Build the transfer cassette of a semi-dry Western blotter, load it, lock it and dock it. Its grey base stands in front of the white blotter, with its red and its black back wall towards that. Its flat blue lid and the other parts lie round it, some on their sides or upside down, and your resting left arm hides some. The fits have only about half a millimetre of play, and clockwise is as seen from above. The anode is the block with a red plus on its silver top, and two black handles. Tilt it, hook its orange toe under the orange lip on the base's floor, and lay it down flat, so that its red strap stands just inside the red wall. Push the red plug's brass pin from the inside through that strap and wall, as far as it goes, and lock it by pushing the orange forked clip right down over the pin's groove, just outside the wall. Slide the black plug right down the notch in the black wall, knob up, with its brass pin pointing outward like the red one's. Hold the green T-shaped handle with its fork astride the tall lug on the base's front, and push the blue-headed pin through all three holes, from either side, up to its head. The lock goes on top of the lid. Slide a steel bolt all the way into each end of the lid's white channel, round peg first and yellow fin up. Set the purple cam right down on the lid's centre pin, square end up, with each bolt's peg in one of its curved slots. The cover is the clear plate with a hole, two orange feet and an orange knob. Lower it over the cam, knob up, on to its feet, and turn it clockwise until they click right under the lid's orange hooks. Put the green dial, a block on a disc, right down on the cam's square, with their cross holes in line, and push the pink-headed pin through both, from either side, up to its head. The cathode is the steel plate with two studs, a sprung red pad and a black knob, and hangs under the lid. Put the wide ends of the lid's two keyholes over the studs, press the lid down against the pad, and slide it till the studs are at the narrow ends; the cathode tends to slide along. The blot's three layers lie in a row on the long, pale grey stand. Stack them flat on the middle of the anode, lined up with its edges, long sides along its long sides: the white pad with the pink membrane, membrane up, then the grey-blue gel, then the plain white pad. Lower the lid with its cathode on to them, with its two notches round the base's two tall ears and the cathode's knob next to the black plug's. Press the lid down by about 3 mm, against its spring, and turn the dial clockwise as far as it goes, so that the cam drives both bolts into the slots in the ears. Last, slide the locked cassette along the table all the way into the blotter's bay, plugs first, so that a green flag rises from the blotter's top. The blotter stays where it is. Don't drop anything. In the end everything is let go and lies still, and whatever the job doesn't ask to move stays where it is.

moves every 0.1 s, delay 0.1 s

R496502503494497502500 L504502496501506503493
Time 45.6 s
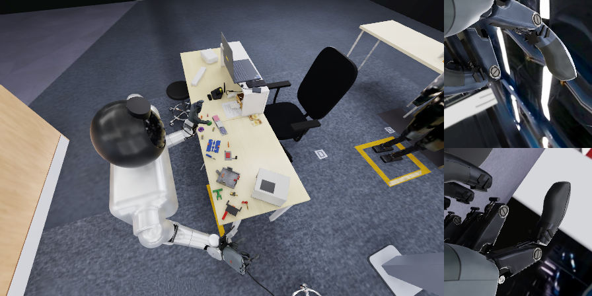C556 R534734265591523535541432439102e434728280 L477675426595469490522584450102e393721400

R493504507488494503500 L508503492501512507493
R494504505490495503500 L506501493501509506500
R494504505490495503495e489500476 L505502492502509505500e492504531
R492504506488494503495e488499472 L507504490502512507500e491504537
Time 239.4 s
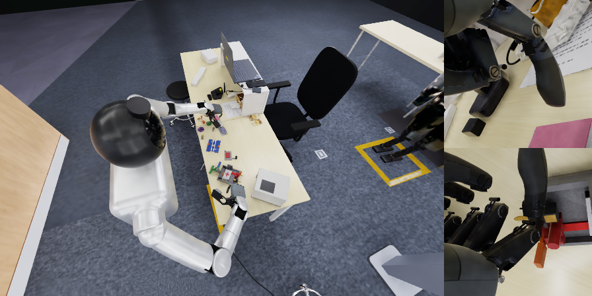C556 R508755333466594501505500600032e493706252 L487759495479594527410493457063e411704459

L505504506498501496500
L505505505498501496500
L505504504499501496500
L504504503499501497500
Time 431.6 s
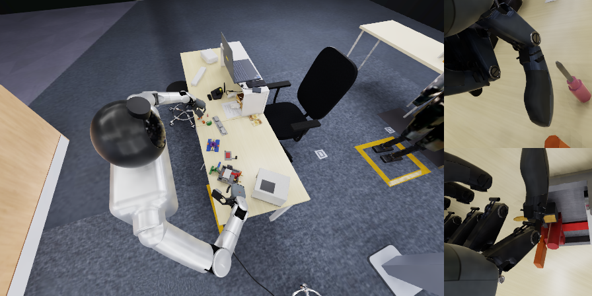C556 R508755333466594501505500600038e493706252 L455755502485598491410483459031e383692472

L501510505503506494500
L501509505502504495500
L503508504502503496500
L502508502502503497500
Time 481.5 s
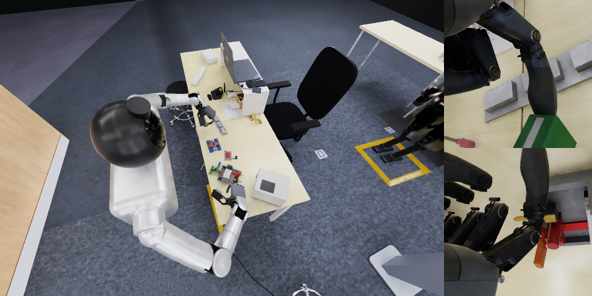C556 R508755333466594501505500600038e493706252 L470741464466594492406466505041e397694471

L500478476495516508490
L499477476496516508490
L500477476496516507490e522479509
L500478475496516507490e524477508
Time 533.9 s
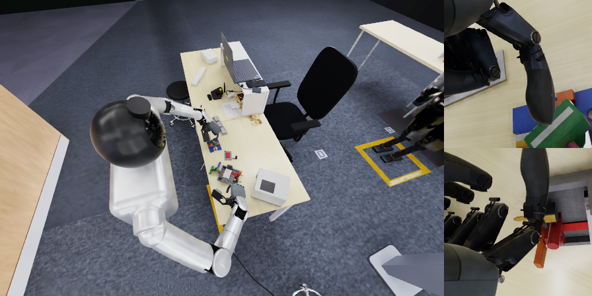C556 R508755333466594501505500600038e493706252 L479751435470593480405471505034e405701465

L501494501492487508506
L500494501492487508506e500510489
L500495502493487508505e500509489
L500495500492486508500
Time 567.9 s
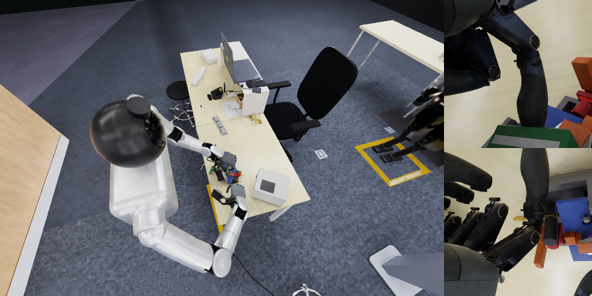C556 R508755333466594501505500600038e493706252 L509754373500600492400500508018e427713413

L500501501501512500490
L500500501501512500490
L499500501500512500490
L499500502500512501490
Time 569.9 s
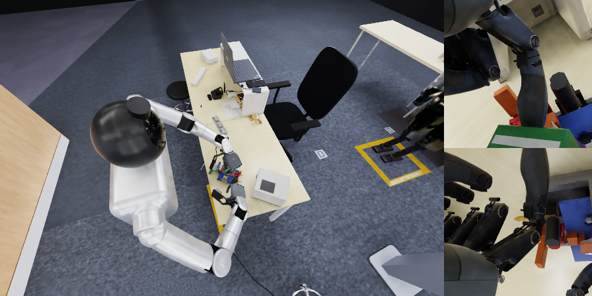C556 R508755333466594501505500600038e493706252 L509754374494600495444501583018e447696424

L500501500502509498490
L500500500502508498490
L500500500502508498490
L500501500502508497490
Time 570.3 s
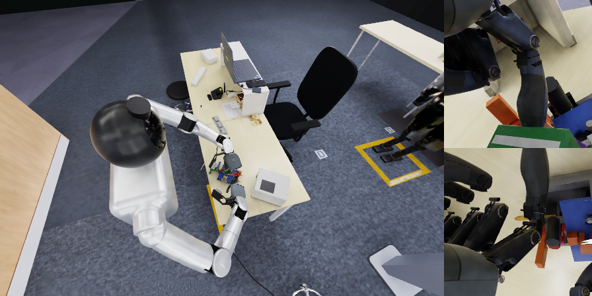C556 R508755333466594501505500600038e493706252 L509754374497600498455501589018e450693422

L500501500502508497490
L500500500500500500490
L500500500500500500490
hold
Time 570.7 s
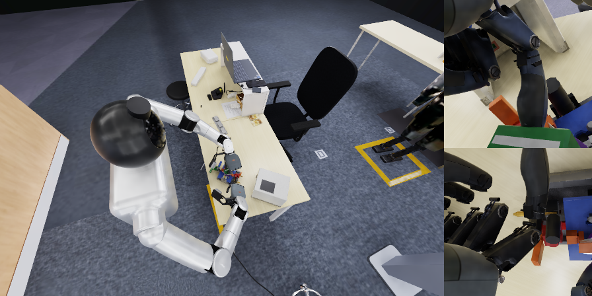C556 R508755333466594501505500600038e493706252 L509753374499600498460501592018e452691421

hold
hold
hold
L500500499500500500531
L500500499500500500531
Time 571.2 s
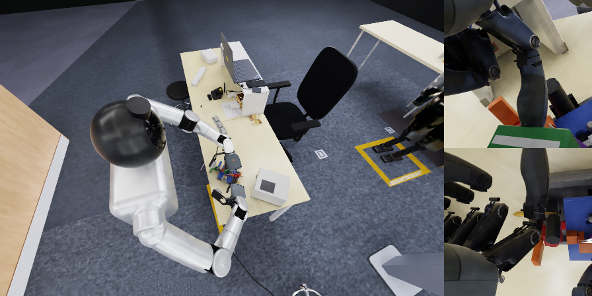C556 R508755333466594501505500600038e493706252 L509753374499600498461502592019e452691421

L500500499500500500518
L500500500500500500506
L500500500500500500505
L500500500500500500505
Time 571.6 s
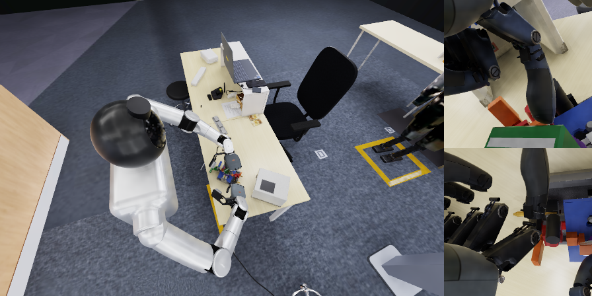C556 R508755333466594501505500600038e493706252 L509753374499600498461501592035e452691421

hold
L498486502
L497473504500500499500
L492465519499500495500
L484463529498499492500
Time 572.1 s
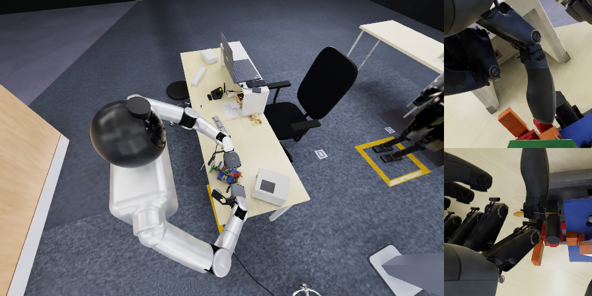C556 R508755333466594501505500600038e493706252 L507747375501600498462502592036e450690429

L487477528498499494500e479505542
L491490518499499497500e484506521
L491495511499499498500
L493494512499499497500
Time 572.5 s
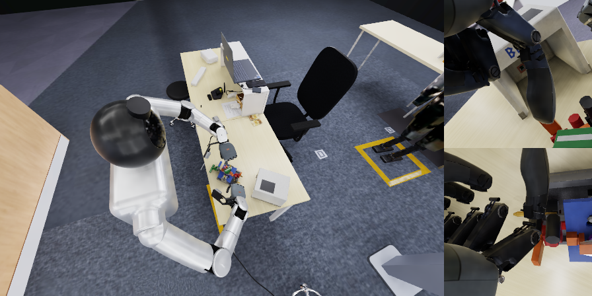C556 R508755333466594501505500600038e493706252 L502738383508600497462506592036e444691445

L493494513
L493494512499500497500
L494494511499500497500
L493496512499499497500
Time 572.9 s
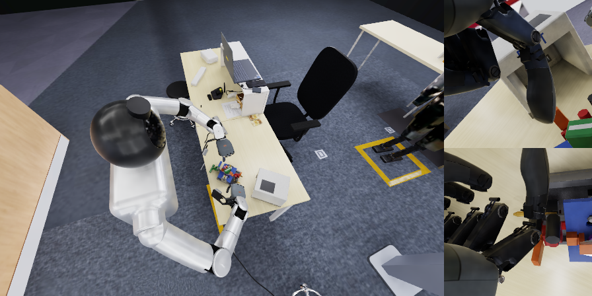C556 R508755333466594501505500600038e493706252 L499736388512599496462508592036e439691451

L493498513499499497500
L492500514500499497500
L493499513500499497500
L492499513499500497500
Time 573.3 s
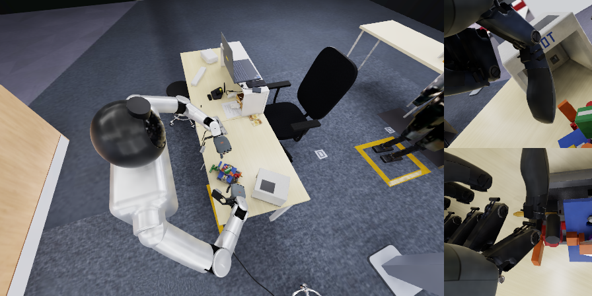C556 R508755333466594501505500600038e493706252 L496735393517599496462510592036e435691456

L492499513499500497500
L492499514499499497500
L496499509
L496499509499500498500
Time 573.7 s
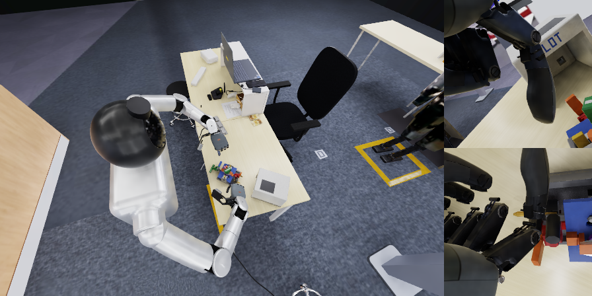C556 R508755333466594501505500600038e493706252 L493735398520598495462513592036e430691461

L494498510499500497500
L492499513500499497500
L492499513499499496500
L492499513499500496500
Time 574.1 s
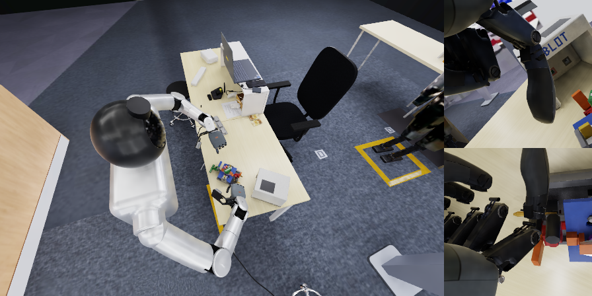C556 R508755333466594501505500600038e493706252 L490735402525597494463515591036e426690464

L492500514
L492499513499499497500
L495499508
L495503508500499498500
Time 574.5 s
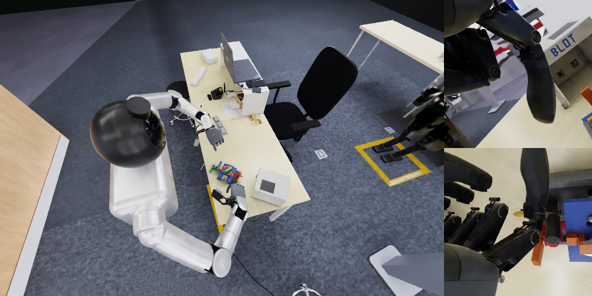C556 R508755333466594501505500600038e493706252 L487735406529596493463517591036e420690468

L494504510
L493506512499500498500
L493506511499500497500
L493507512500499497500
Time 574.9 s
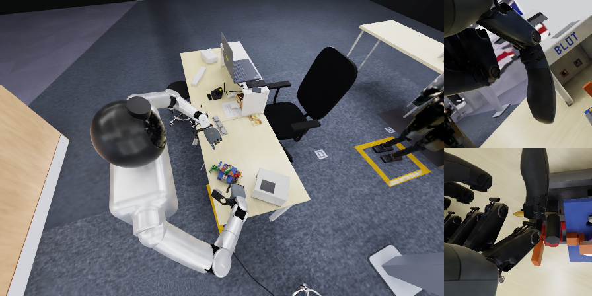C556 R508755333466594501505500600038e493706252 L484737410532594493464519591036e416690470

L493506512
L493505511499500498500
L496503507
L497505507500499499500
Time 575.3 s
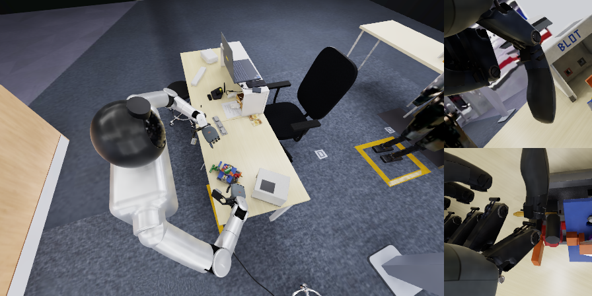C556 R508755333466594501505500600038e493706252 L482739414535593492464521591036e412690472

L497505507
L496506507500499498500
L497505506
L497506506
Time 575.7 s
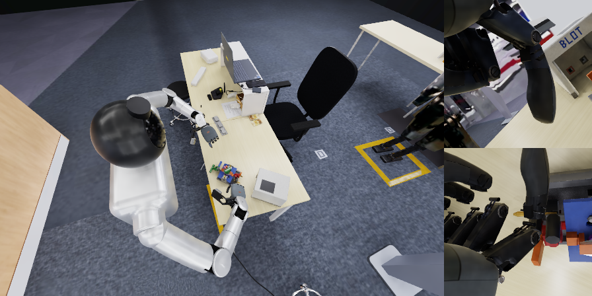C556 R508755333466594501505500600038e493706252 L480742416537592492464522591036e410690472

L497505506
L497504505500500499500
L497504504
L497504504
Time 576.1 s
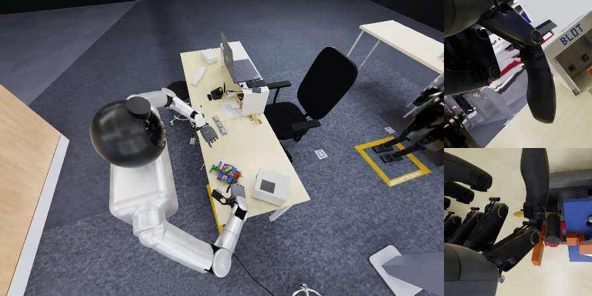C556 R508755333466594501505500600038e493706252 L479743418538592492465523591036e409690472

L498504504
L498503503500500499500
L498503503
L498503503
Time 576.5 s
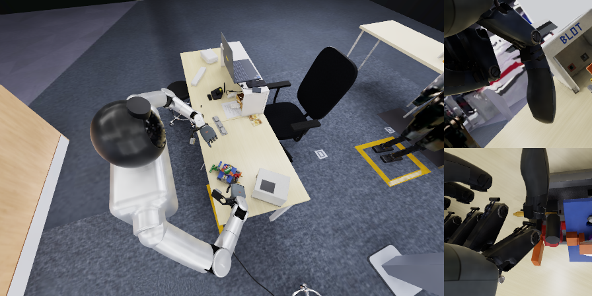C556 R508755333466594501505500600038e493706252 L479745419539592492465523591036e408690472

L498502503
L498502503500499499500
L498503503
L498503503
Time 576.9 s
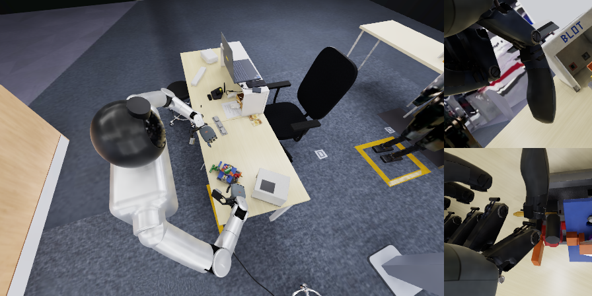C556 R508755333466594501505500600038e493706252 L478746419540591492465523591037e407690472

L499502503
L499502503
L498503503499500499500
L498503503
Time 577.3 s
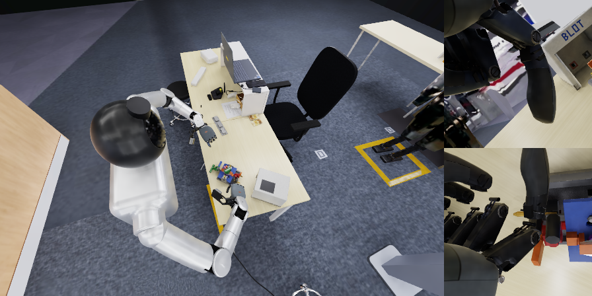C556 R508755333466594501505500600038e493706252 L478746420541591492465524590037e407690472

L498502503
hold
hold
hold
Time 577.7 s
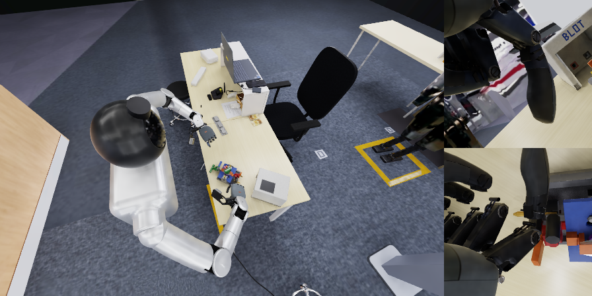C556 R508755333466594501505500600038e493706252 L477747421541591491465525590037e406691473

hold
R496499504498500496500
R492498509496499493500
R488498511495498492500
R492499509496499494500
R492498509497499494495
